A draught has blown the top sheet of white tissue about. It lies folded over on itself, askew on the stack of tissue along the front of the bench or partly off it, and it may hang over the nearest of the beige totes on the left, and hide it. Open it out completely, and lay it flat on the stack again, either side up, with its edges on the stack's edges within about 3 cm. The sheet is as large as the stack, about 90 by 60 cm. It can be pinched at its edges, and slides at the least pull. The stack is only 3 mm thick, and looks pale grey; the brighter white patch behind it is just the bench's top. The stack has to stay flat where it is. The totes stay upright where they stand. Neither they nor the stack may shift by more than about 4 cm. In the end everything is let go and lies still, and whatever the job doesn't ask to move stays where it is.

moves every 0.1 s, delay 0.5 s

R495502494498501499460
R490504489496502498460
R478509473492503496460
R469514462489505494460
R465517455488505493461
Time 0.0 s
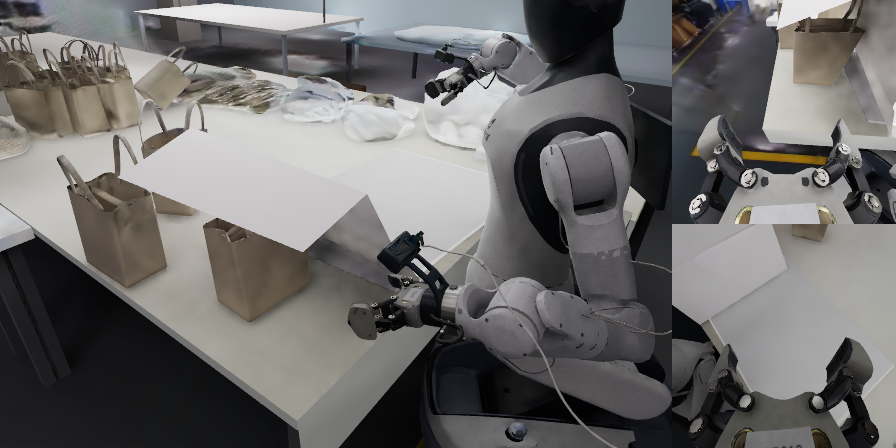C531 R577604614419557486481498598127e690602592 L511627403420528554556500583126e623646401

R465517455488505493476
R465517455488505493491
R465516455488505494500
R466516455488504494500
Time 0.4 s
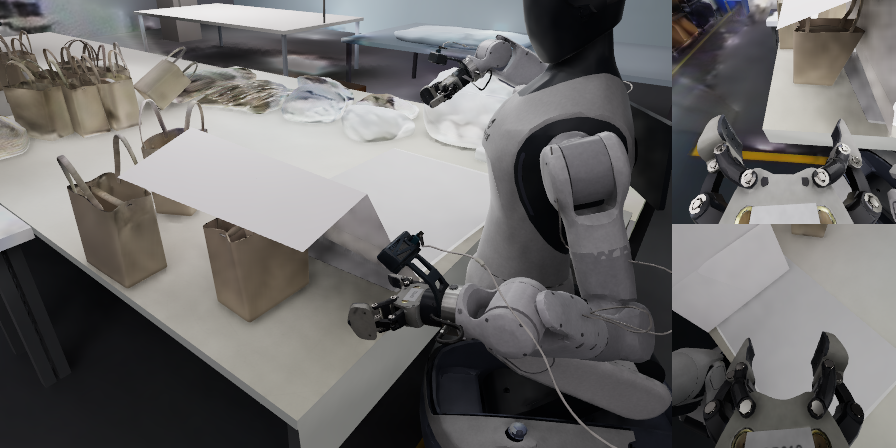C531 R572605610420558486485504599084e689600594 L511627403420528554556500583126e623646401

R466516455488504493500
R465517455487505493500
R465517454487505493500
R466517456487505493500
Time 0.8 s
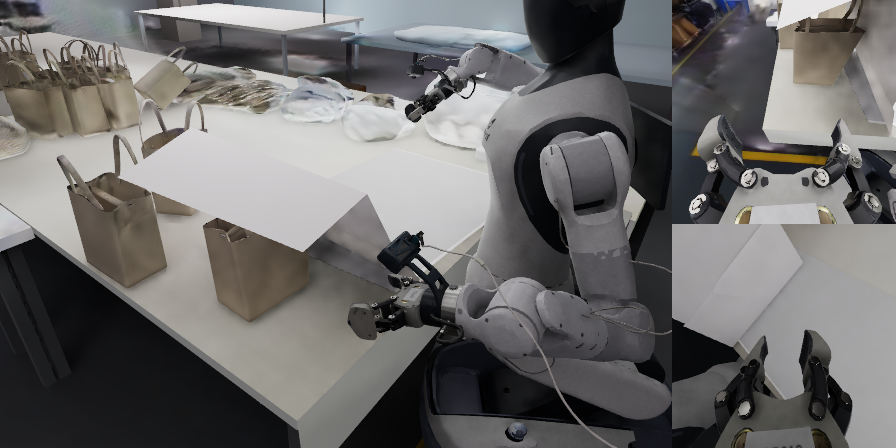C531 R556612591424563482498525597045e678595606 L511627403420528554556500583126e623646401

R466516456488505493500
R465517457488506493500
R465517456487506493500
R465518458487506493500
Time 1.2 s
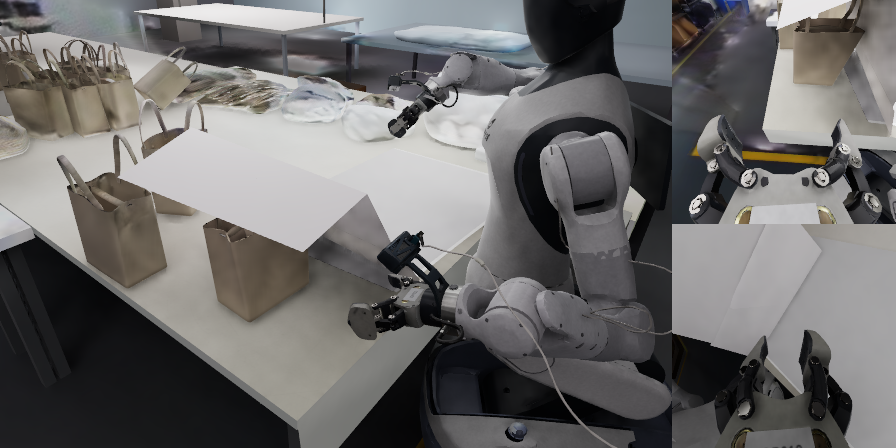C531 R543617576427565478508540591045e660595618 L511627403420528554556500583126e623646401

R465518458488506493500
R465517458488506493500
R465516458487506493500e448507481
R464519460488506494500e454503479
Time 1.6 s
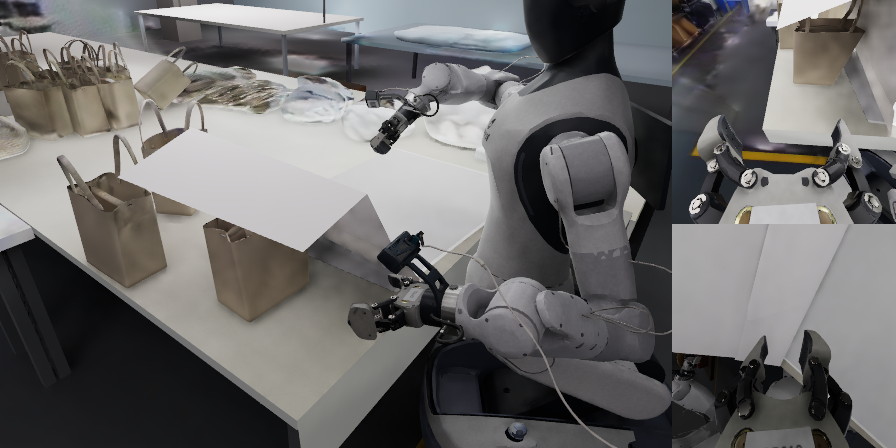C531 R527623556431567471522557579045e630598623 L511627403420528554556500583126e623646401

R462521464491505495500
R463526466493504496500
R463531469495503496500
R470531477498502497500e472498478
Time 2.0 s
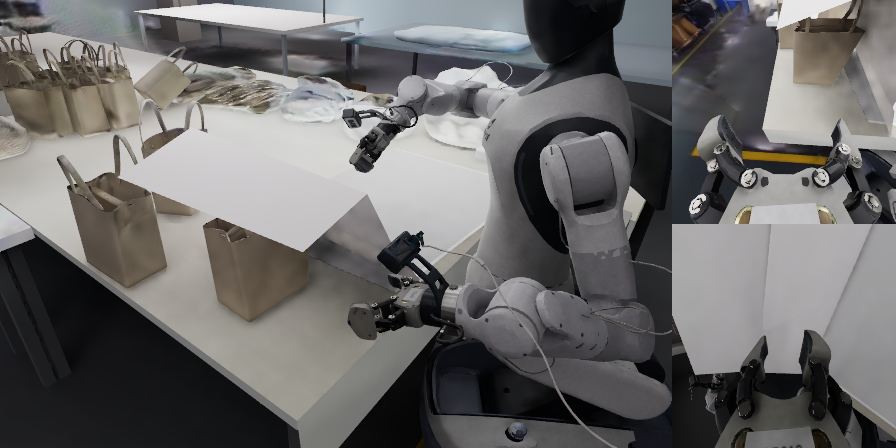C531 R513629539435567465534568565045e607604618 L511627403420528554556500583126e623646401

R475527484e478492483
R483518493
R490512495
R495505498
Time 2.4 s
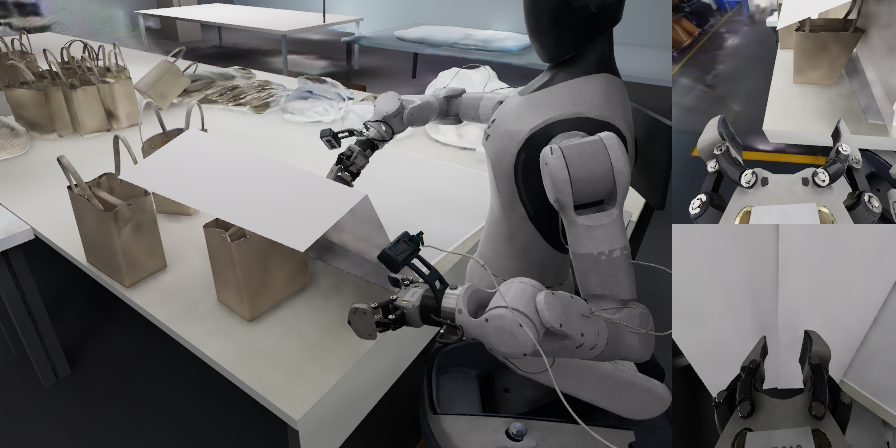C531 R498637524436566460542573554045e590606609 L511627403420528554556500583126e623646401

R499503499
hold
hold
hold
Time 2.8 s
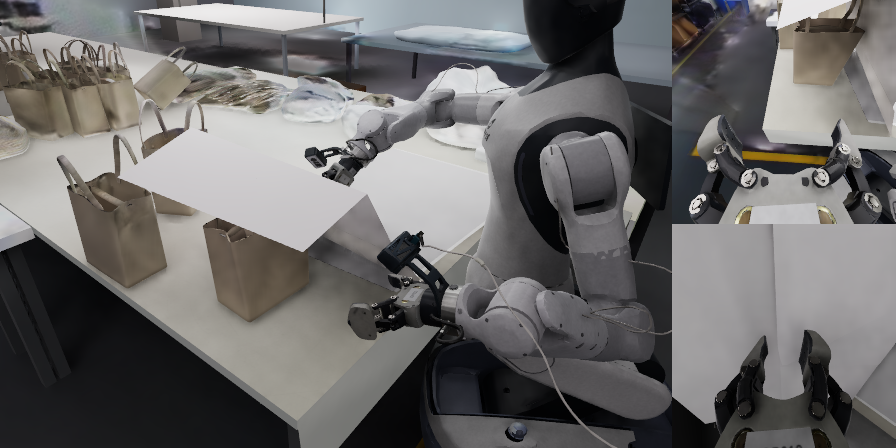C531 R489646518437567460544573552045e582606603 L511627403420528554556500583126e623646401

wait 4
R499501499
R498503499
R497504498
R497504498
R498502498e497492499
R498502499e497490500
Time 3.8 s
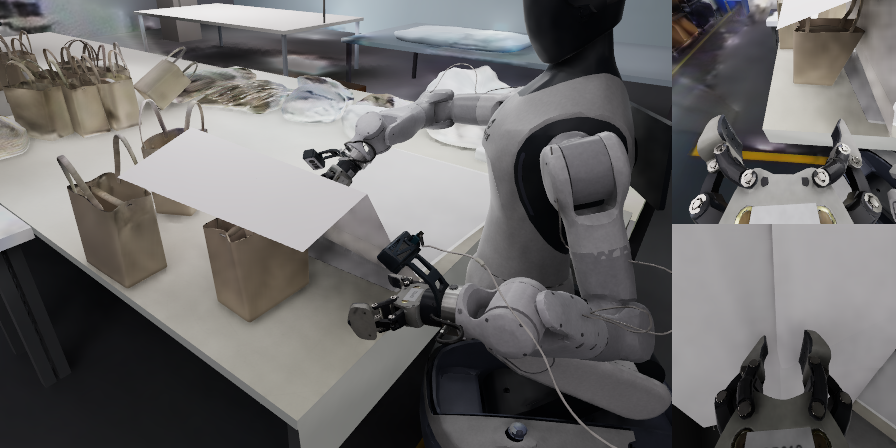C531 R488647518437567460544573552045e581606602 L511627403420528554556500583126e623646401

R496502500
R496502499
R497502498
R497502499
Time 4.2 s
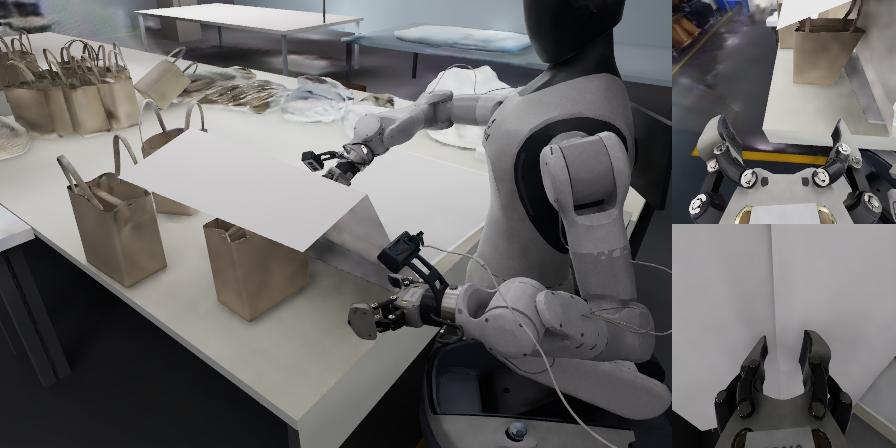C531 R488648517437567460544573552045e580606601 L511627403420528554556500583126e623646401

R497503499
R497503499e498494499
R498503498e497494499
R497502499500500500500
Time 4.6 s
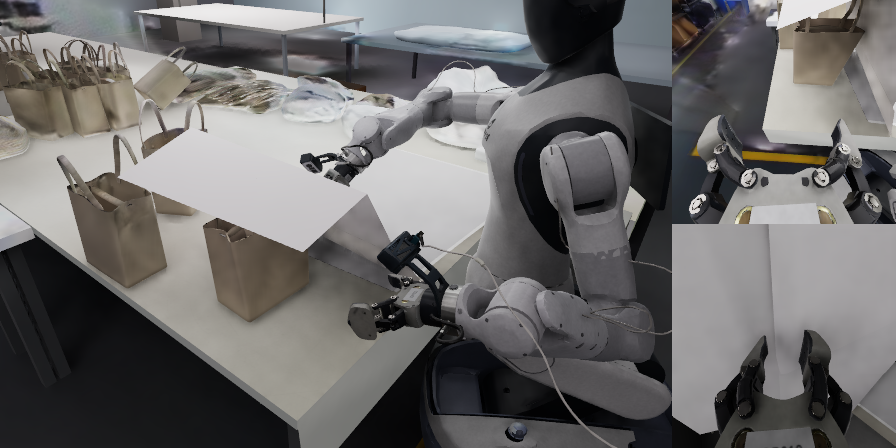C531 R487650517437567460544573552045e579604600 L511627403420528554556500583126e623646401

R497501499
R497502499
R497502498
R497503498
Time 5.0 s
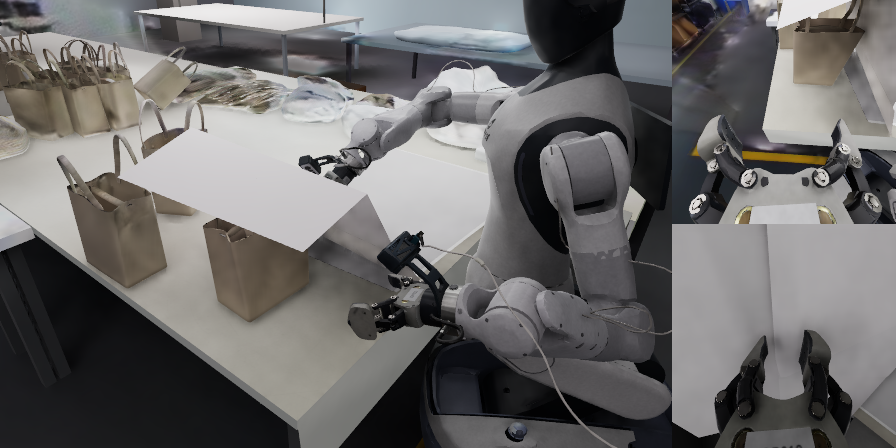C531 R486651516437567460544573552045e578604600 L511627403420528554556500583126e623646401

R497503498
R498503498
R499502499
hold
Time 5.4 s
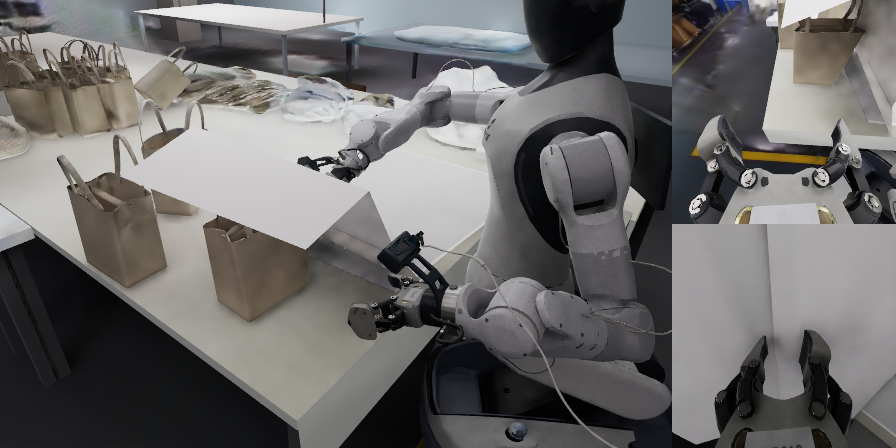C531 R484652515437567460544573552045e578603599 L511627403420528554556500583126e623646401

hold
hold
R500500500499499500460
R500500500499499500460
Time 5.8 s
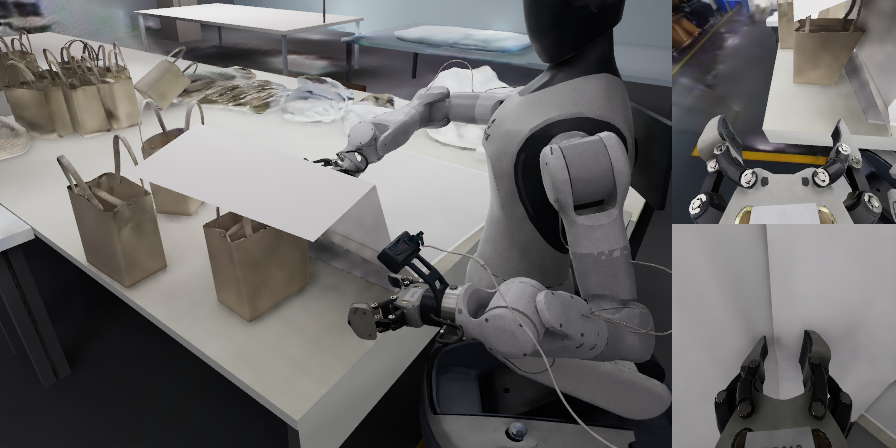C531 R484652515437567460544573552045e577604598 L511627403420528554556500583126e623646401

R499500502500500500468
R499500501500500500488
R500500500500500500492
R500500500500500500492
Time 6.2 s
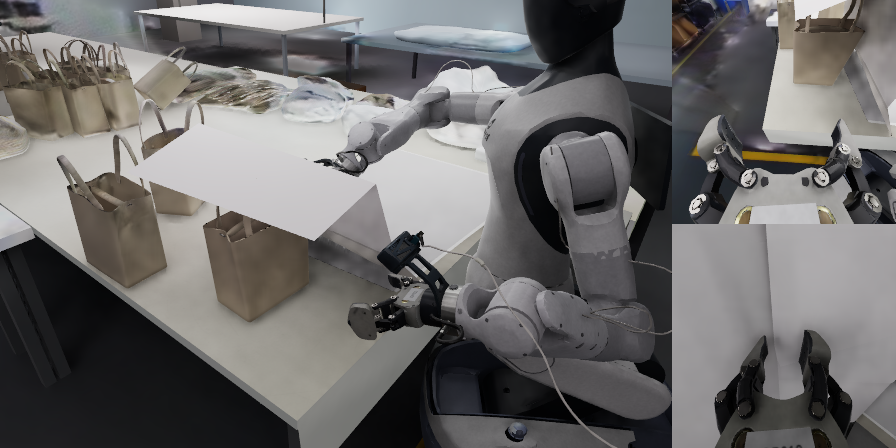C531 R484653514437567460544573552039e577604598 L511627403420528554556500583126e623646401

R500500500500500500493
hold
hold
hold
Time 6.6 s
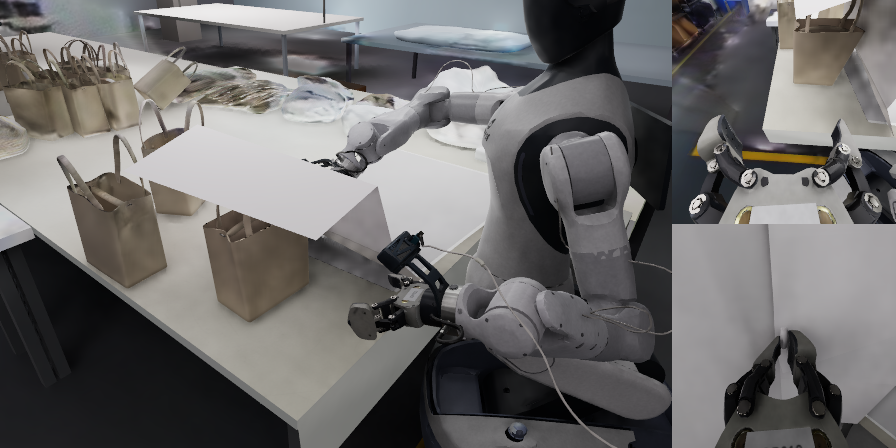C531 R483653515437566459544573552008e577604598 L511627403420528554556500583126e623646401

hold
R502494504501500500493
R505488508502500499493
R510475520503500498493
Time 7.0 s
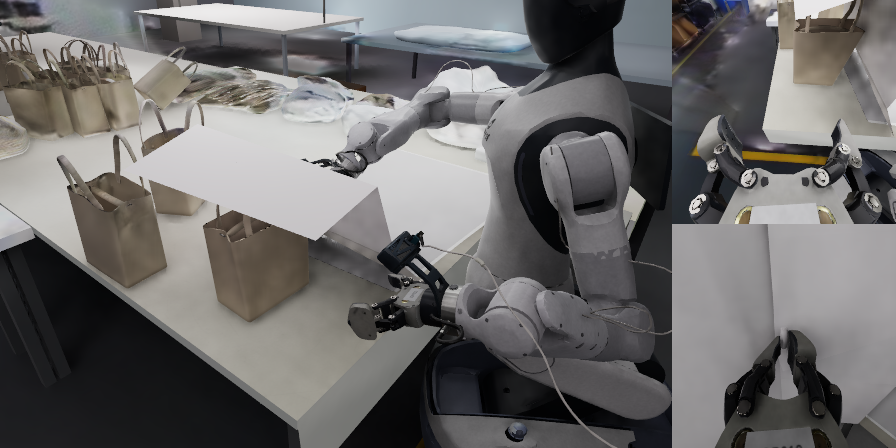C531 R483653515437566459544573552008e577604598 L511627403420528554556500583126e623646401

R514464530504499497493
R517462537505499497493
R518464538505499497493e522465521
R522472540505500496493e525465521
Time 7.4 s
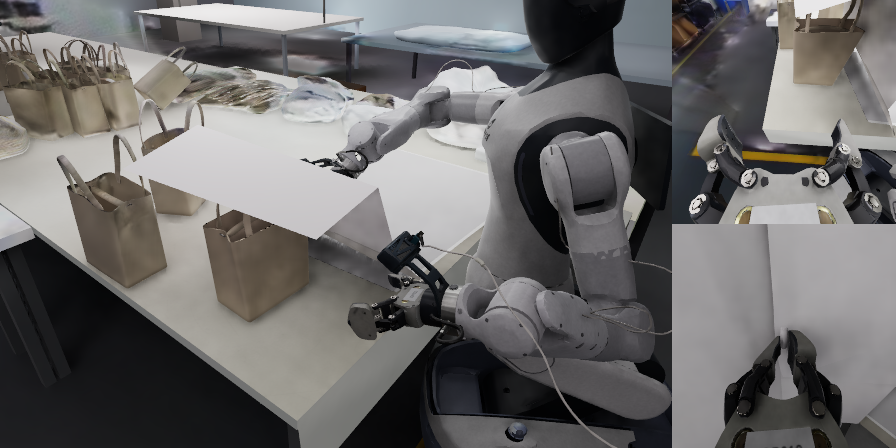C531 R484652516438568460545572553008e578603599 L511627403420528554556500583126e623646401

R524477544507500496493
R528485544507500496493
R528488543506500497493
R530494543505500496493e537483517
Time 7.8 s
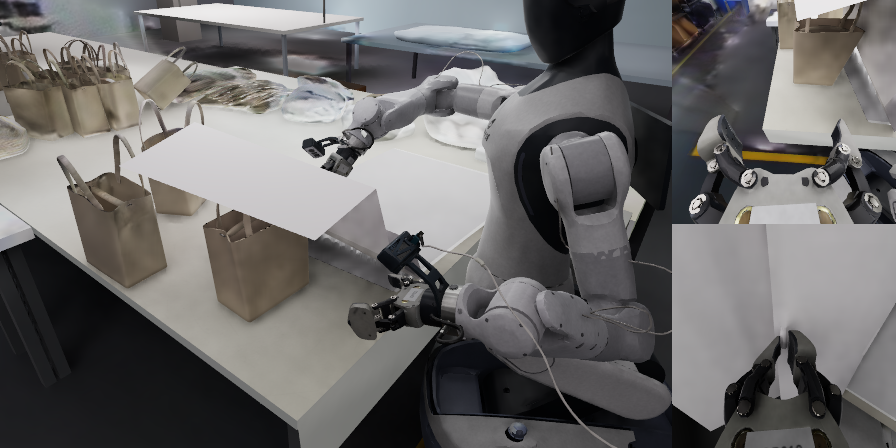C531 R491641528443574464548566558008e584595606 L511627403420528554556500583126e623646401

R531496542504501496493e538483515
R531498544505501497493
R532499543505500497493
R528500535503500497493
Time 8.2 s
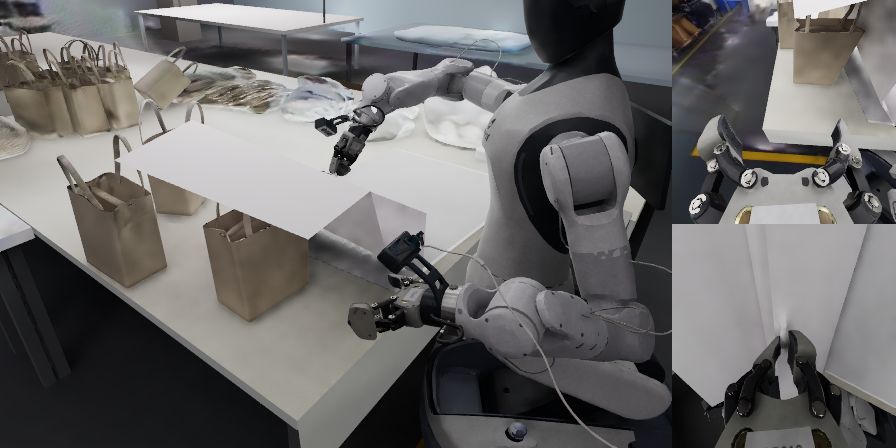C531 R500634542448579469552558563008e594586613 L511627403420528554556500583126e623646401

R522499529503501498493
R514499519
R509499511501500499493
R504499505
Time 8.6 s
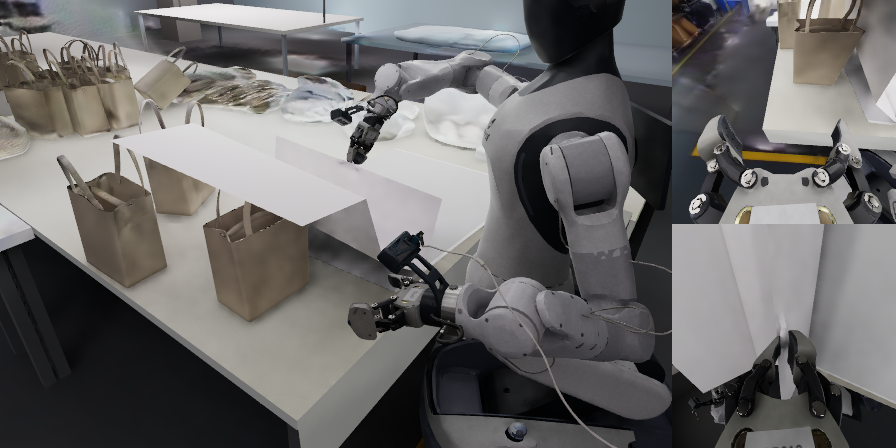C531 R514633562453585476555550567008e610582620 L511627403420528554556500583126e623646401

R501499502
hold
hold
hold
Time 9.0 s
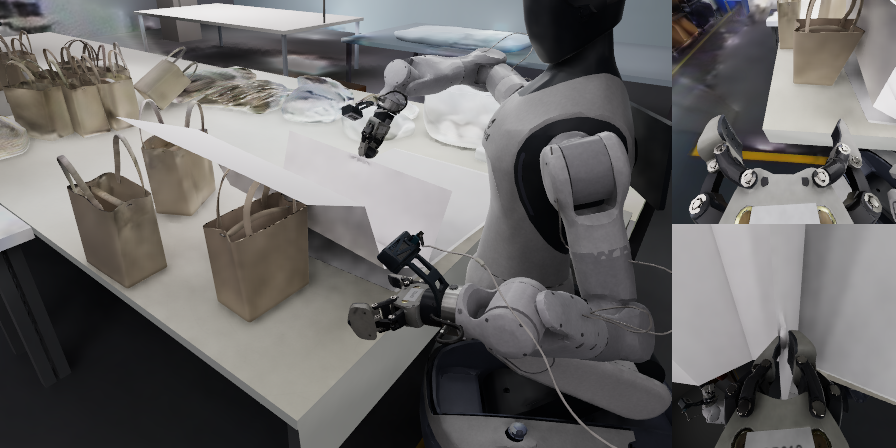C531 R522634572455587479557546568008e620581622 L511627403420528554556500583126e623646401

hold
hold
hold
hold
